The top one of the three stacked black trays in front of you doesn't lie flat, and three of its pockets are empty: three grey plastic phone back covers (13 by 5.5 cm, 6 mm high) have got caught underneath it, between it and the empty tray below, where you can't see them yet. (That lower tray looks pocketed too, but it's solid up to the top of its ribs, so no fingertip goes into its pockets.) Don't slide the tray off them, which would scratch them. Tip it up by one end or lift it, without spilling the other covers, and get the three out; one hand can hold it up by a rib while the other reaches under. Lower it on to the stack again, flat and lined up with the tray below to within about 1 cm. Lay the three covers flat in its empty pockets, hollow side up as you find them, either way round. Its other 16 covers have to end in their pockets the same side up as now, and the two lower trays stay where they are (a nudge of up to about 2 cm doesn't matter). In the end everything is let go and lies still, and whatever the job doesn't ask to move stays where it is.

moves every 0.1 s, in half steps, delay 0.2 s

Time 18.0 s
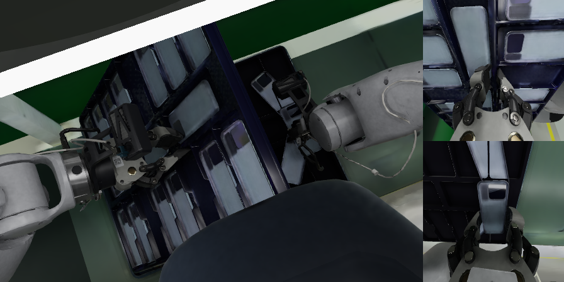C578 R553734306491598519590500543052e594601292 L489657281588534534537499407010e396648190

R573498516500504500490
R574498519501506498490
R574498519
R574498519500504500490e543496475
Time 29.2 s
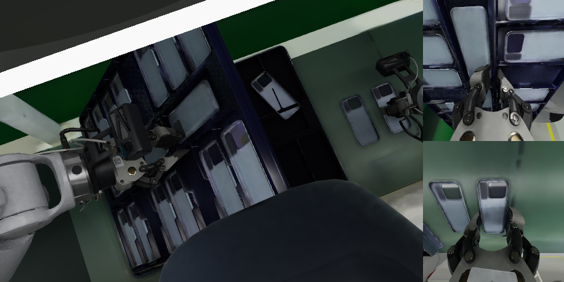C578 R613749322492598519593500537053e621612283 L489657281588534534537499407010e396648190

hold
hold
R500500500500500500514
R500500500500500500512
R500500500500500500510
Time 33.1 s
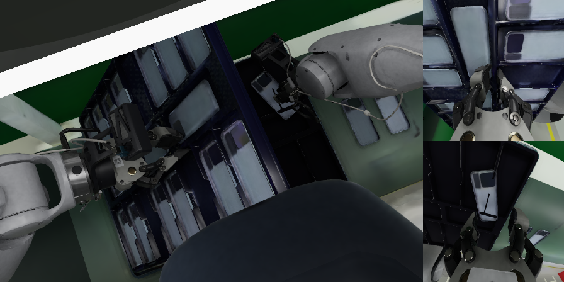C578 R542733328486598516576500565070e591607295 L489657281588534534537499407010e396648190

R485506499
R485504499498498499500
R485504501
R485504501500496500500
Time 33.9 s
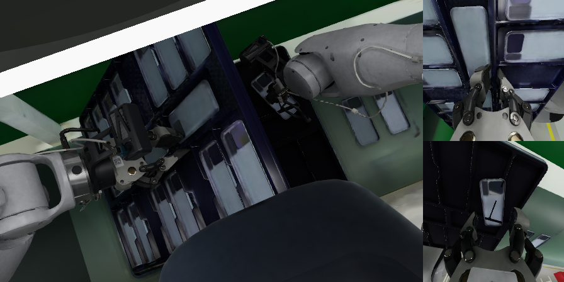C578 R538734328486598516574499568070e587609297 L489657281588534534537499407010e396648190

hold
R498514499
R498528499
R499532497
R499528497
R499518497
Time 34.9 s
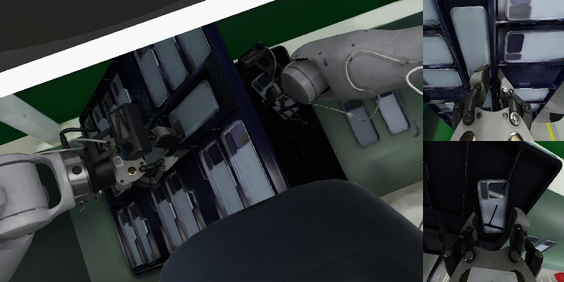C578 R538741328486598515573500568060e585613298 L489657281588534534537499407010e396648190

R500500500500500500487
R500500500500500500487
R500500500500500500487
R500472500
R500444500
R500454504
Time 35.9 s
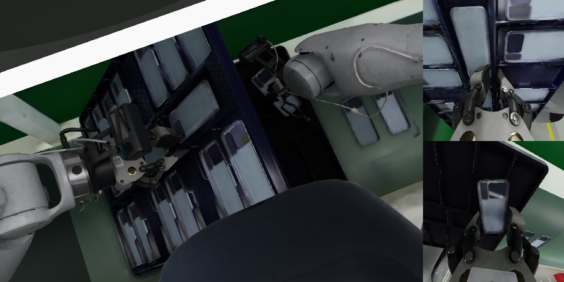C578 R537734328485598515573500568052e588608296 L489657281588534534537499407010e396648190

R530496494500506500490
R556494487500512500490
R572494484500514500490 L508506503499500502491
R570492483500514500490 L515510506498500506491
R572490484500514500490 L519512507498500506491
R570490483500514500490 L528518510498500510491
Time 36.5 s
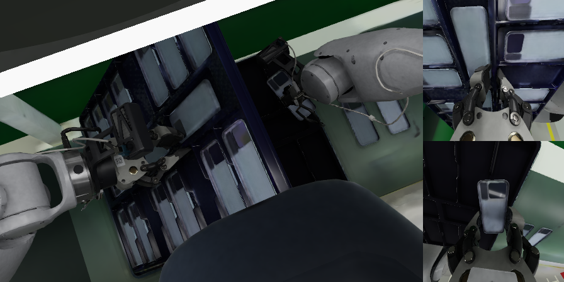C578 R548734326487598516578500563052e595606294 L489658281587535534537499407010e396649192

R572492484500514500490 L536526513495500513491
R570492483502514501490e566496467 L538526514495500513491
R569492485502514501490e567498463 L542532518494500515491
R568492483499516502490 L551542519494502517491
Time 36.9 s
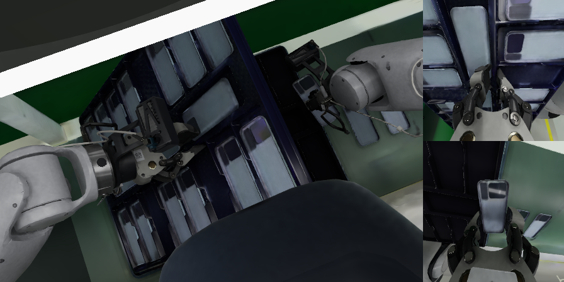C578 R565732322490598518584499554052e608604288 L496663284584543533538499407010e399652200

R570492483499516502490 L555544518493502519491
R570490483499514502490 L551546519493500519491
R569490485502514501490 L549548518493502519491e543524563
R569490487502514501490 L549548518493502519491e546524560
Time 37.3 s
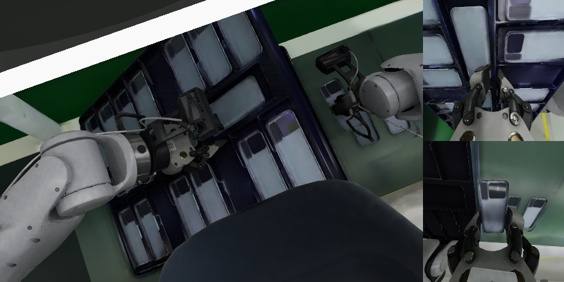C578 R579731318491598518589500545052e618602281 L506672288577556531538499408010e405655212

R556492487499512502490 L547552517493500519491
R544494491500508500490 L544556514493500519491
R536494494502506501490e520494475 L540554513493502519491
R520496497e515500482 L536558511492502521491
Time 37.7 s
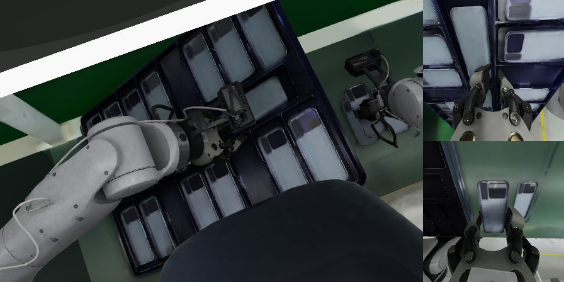C578 R591730315492598519593500538052e624600274 L515683291569567528538499408010e413659224

R504498500 L534562511492500521491
L529560509493500519491
L526562505493500519491e546516530
L524568505492500521491e549516529
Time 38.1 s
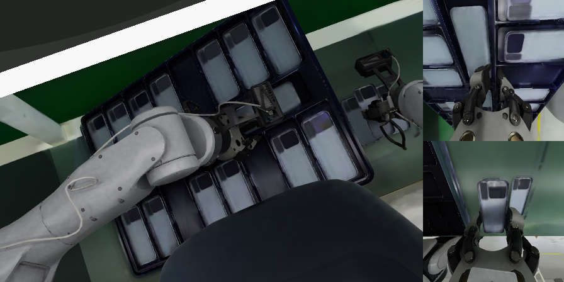C578 R593729315492598519593500536052e626600272 L521694293560576524538499407010e421660231

L523566502491500518491
L519568501491500518491
L515572501492500521491
L515568501492500521491
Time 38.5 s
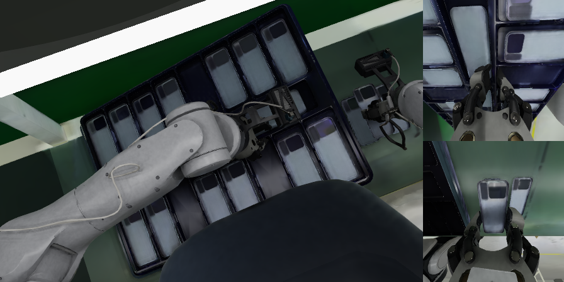C578 R593729315492598520593500537052e626600272 L526706294549585520538499407010e430662237

L513568500492500521491
L508570501492500521491
L506566500493500519491
L502544501495500513491
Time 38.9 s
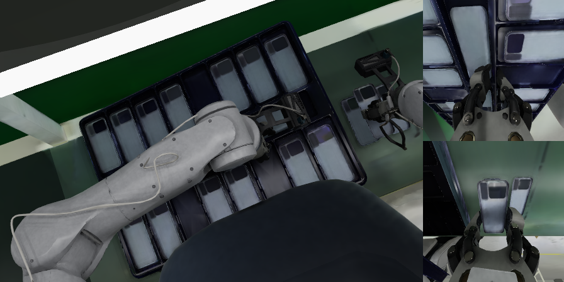C578 R593729315492598520593500537052e626600272 L528720294537592514538499407010e439663241

L503536499497500509491e520488514
L502536501497500509491e520488514
L500534500496500511491
L500526500497500509491
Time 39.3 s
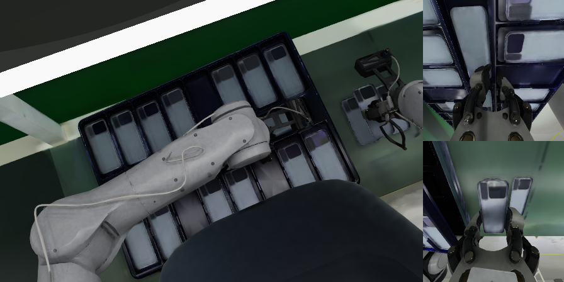C578 R593729315492598520593500537052e626600272 L529730294529595511538499407010e446663244

L500520500497500508491
L498518499
L498516499499500504491
L498516499498500506491e509488510
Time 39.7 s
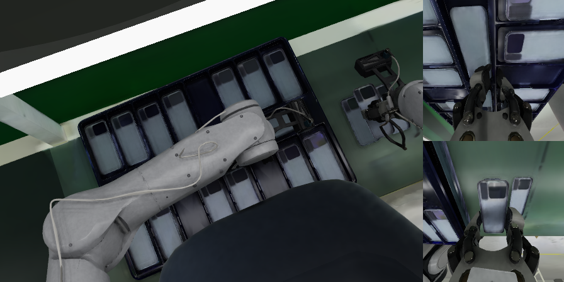C578 R593729315492598520593500537052e626600272 L530734294524597509538499408010e450662245

L498516499e509486510
L499514504500502504491
L497512503
L500504500
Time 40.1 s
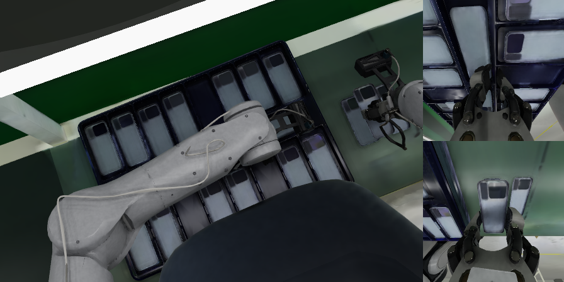C578 R593729315492598520593500537052e626600272 L530738294522597508538499408010e451661246

L498500499
L498500499
L497500501
L497502501
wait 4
L501500498
L503500497
L503502499499502502491
L503504499
L503502499499500502514
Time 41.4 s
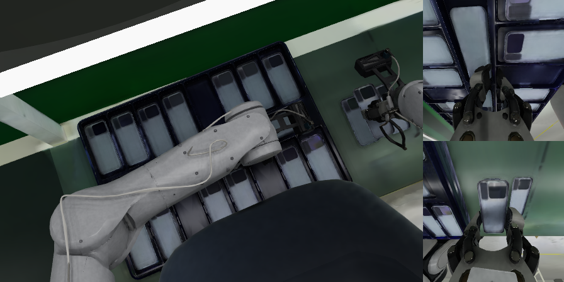C578 R593729315492598520593500537052e626600272 L530739294521598508537500407010e452661247

L503500499500500500513
L503500499500500500510
hold
hold
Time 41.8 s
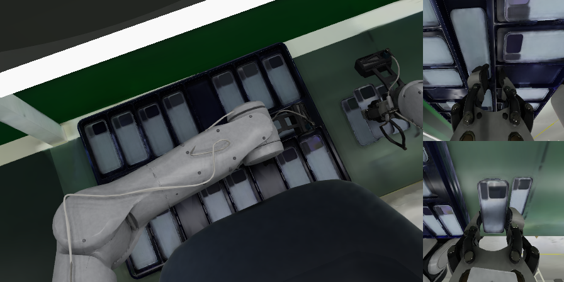C578 R593729315492598520593500537052e626600272 L530739294520598508537500407021e453661247

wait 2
L496470499
L490440498
L495452502
L477462500501496496500
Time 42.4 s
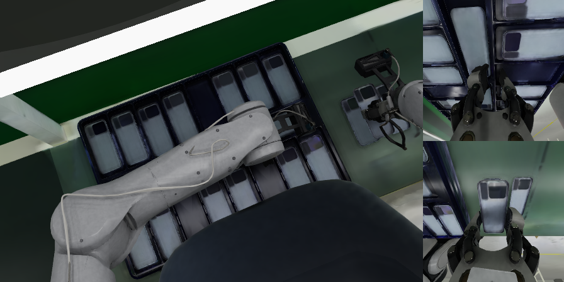C578 R593729315492598520593500537052e626600272 L529735293519598507537500407021e452660247

L458456493501494496500e441466499
L446446497504494495500e430456498
L466464500
R488492491 L463470497501496498500
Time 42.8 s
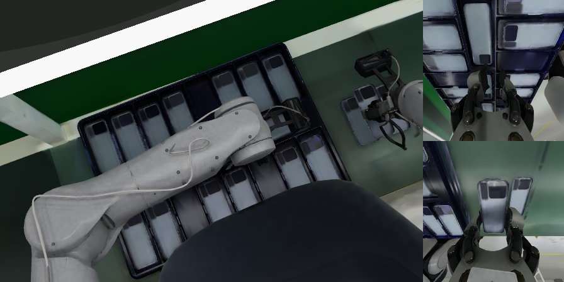C578 R593729315492598520593500537052e626599272 L524726292522597509540499408021e444656247

R475486482 L453460493501494496500
R467482479 L439452497504492495500
R477488487 L461468496e455466490
R466494481 L461468496501496496500e457462488
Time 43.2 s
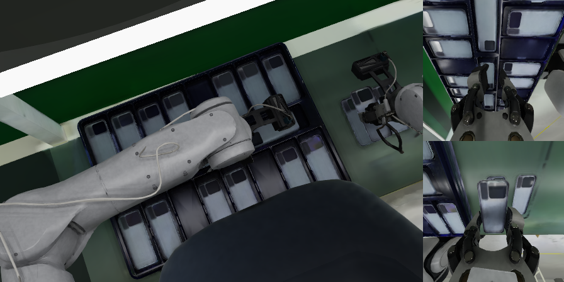C578 R590727312492598519593500536052e626599272 L514717291524596512543500410021e432650245

R450500469 L449462494501496496500
R436504455 L437454496503494497500
R457504467 L461468496
R457504467e510528508 L462470494501496496505
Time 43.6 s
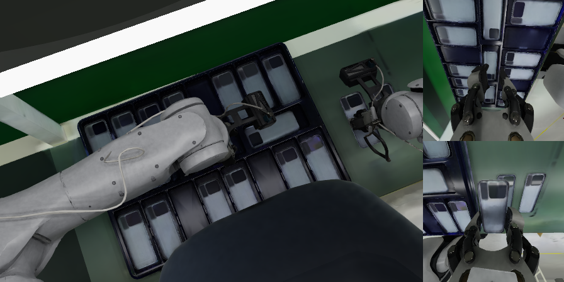C578 R581726307493598520593499536052e626600273 L505710290526596513546500411021e422645240

R449504464e510538512 L451466488502494494505e450468467
R434506454 L435460491504490495500e444462456
R456504469 L457472495503494499500
R457506467 L457480490501494498500
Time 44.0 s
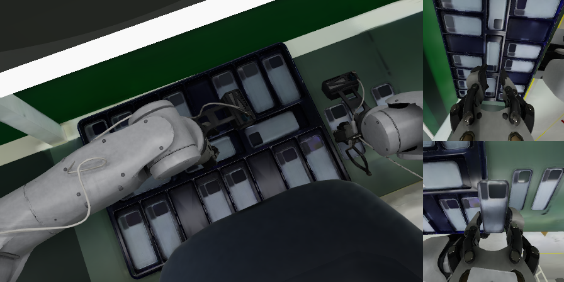C578 R572727300493598521593499536052e626605275 L495704288528595516550500413026e414640234

R450506462 L446478484501492496500
R437506451 L430474482504490495500
R458506463e469512531 L457482488503494497500
R457506465e459508536 L456490486503492497510
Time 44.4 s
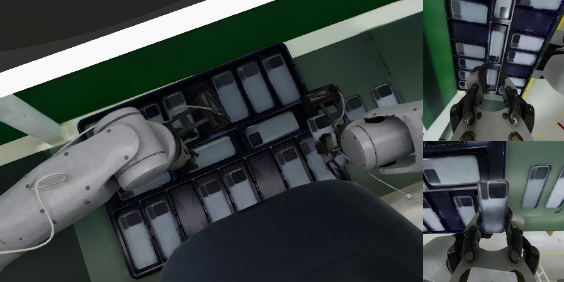C578 R562727294493598521593500536052e624611280 L485700286529594519554500416026e406637225

R452504463 L444490477503490497510
R439506452498494499490 L429492474503488497506
R460506464e451510535 L456496481501492496500
R457506465e442508536 L456502480501490496507
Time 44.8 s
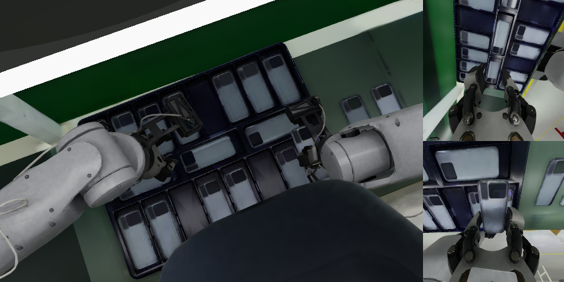C578 R554728288492598521593500536052e617614286 L475698283529593523559501419034e400635216

R451504465 L446504474501490496507
R438504454 L431506468501488496505
R458506463e438510528 L455502479503492499500
R462518469e426504528 L455504479503490499507
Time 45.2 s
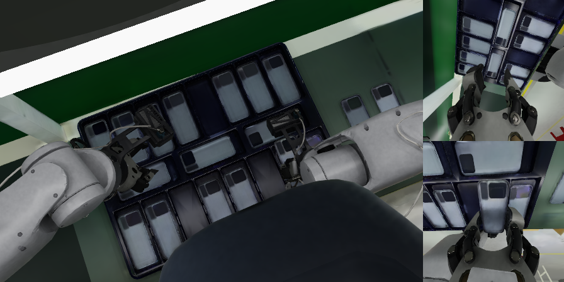C578 R543729281493598520593499537052e605619294 L463698278530592526565501424041e395634201

R464528476 L446504474503488497507
R456536469 L428506469501486496505
R471526474e428508516 L455504479501492498500
R486512486e442478508 L455504479503490499507
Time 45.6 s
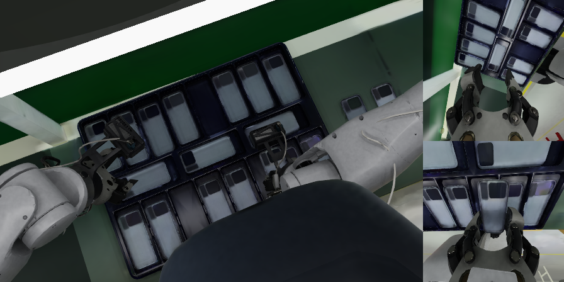C578 R536732276492598520593500537052e594622298 L454698274529591530570501428047e393632190

L446504474503490497507
L429508467501486498505
Re467470498 L455506479501490498500
Re456462499 L455506477501490498507
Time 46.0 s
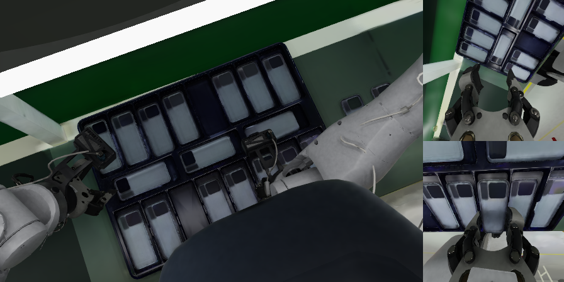C578 R534734274492598519593500538052e585622300 L443699269529590534575501434054e393629178

R502498505 L444506473503490497507
L429508467503486497505
Re467472496 L451506477501490498500
Re460468494 L453506476500490500507
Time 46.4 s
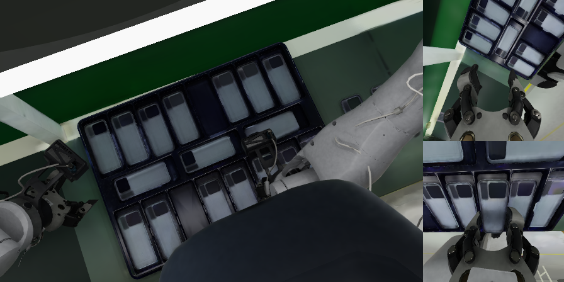C578 R534734274492598520592500538052e581618300 L433699265528588538579501439061e394626168

R503500503 L450504475501490498507
L442506472501488498500
L455506479501490498500
L471506485501494498500
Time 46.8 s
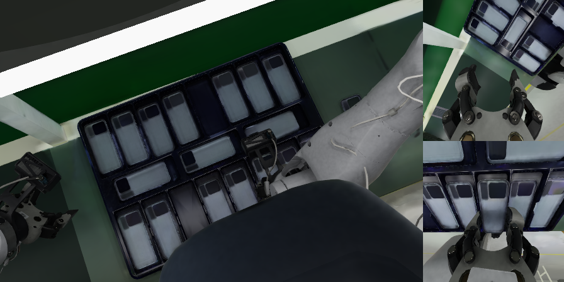C578 R534735274492598520592500538052e577615299 L422700260526587541584501446067e397623159

Re478484496 L476504489501496498500
Re480484497 L477504487501496498500
L477504487
L483504489500496500500
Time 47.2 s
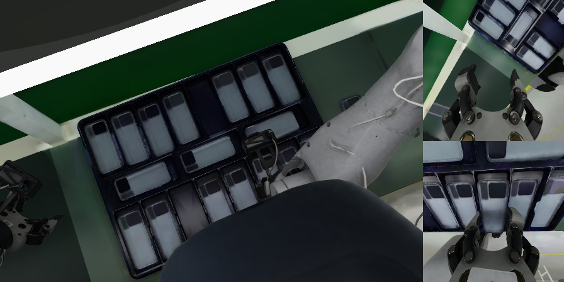C578 R534735274492598519593500538052e575614299 L417700258526587543586500448068e399622156

L486502493e503486497
L488502493500496500500e503486499
L486504491
L486504491
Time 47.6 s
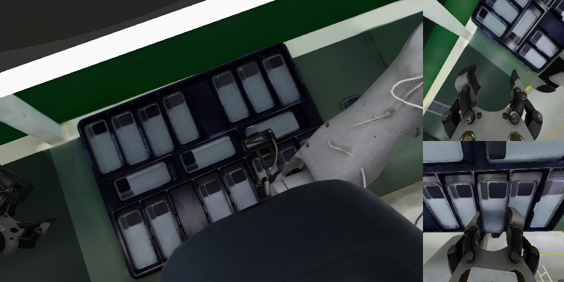C578 R534735274492598519593500538052e575613299 L414700257525586544587500450068e399620154

L488502493500498500500
L493502495
L497502497
hold
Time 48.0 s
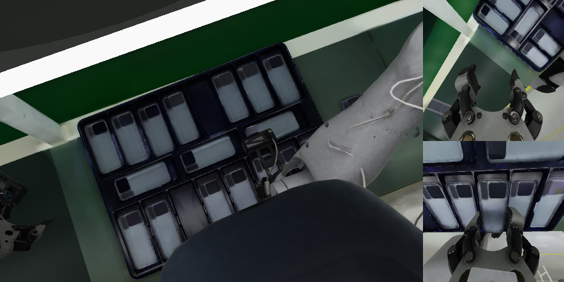C578 R534735274492598519593500538052e574613299 L412701256524586544587500452068e400619153

hold
R498508499500498500490
R496516500500496500490
R498516499
R501514498
R500508500500500500514
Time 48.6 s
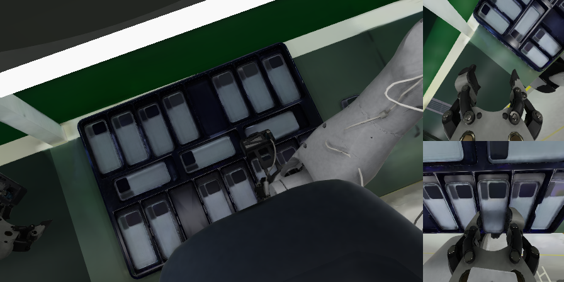C578 R533736274492598519592500539052e573614299 L411701255524586544588500452068e400619153

R500504500500500500509
R500500500500500500506
R500500500
hold
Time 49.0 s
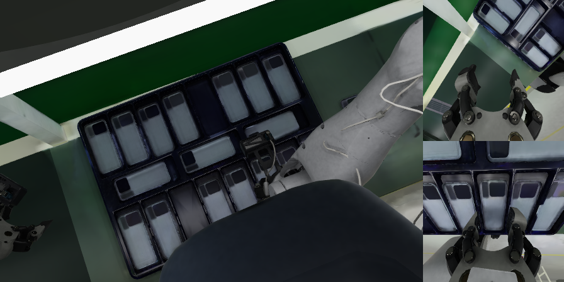C578 R533737274492598519592500539060e573615299 L411701255524586544588500452068e400619153

hold
R507474505
R514448509
R534456530
R550476542
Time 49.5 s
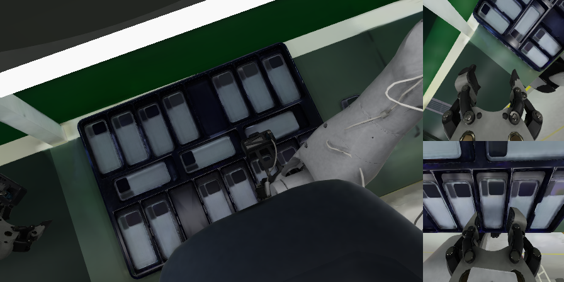C578 R535733274492598518592500539060e576611298 L411701255524586544588500452068e400619153

R562488544
R562492544502504501504
R564494547
R566496546
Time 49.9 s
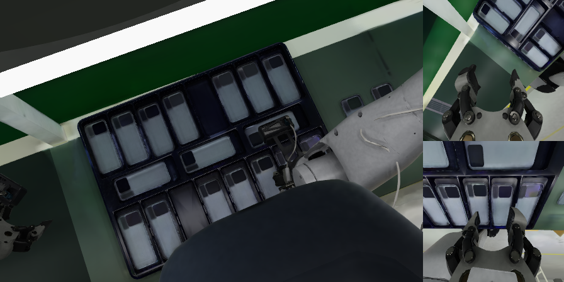C578 R544730281491598519592500540061e585603295 L411701255524586544588500452068e400619153

R540498530
R539498532
R548498537
R565498548501504498500
